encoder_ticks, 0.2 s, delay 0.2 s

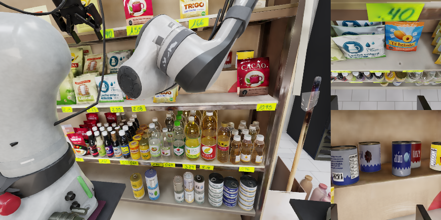R joints -7 42 77 -142 -113 63 145, 419 20 147, 95 -30 -10, -30 -95 -3, 88. L joints 5 -64 6 -162 1 125 7, 345 362 288, 46 -1 -89, 0 -100 1, 88. Camera -195 -13 242, 90 21 -38, 18 -98 -10
1968,2525,2929,433,759,2764,3703,88,2100,1321,2115,206,2063,3471,2129,88

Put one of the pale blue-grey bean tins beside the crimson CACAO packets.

2007,2539,2836,534,639,2808,3616,88,2100,1321,2115,206,2063,3471,2129,88
